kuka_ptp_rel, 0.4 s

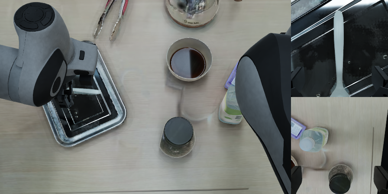R joints -1 -41 -1 -153 0 112 44, 328 -258 307, -1 0 -100, -100 1 1, 85. L joints -6 18 -5 -143 4 160 34, 458 152 27, -1 0 -100, -100 8 0, 80. Camera 113 -34 893, 34 0 -94, -1 -100 0

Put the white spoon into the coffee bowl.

R: PTP_REL {A1 0.78, A2 6.05, A3 -9.87, A4 -1.67, A5 7.36, A6 6.39, A7 -8.61}
L: PTP_REL {A1 0.04, A2 0.63, A3 0.33, A4 -0.18, A5 0.06, A6 0.86, A7 -0.16}
L: GRIP(35.9)
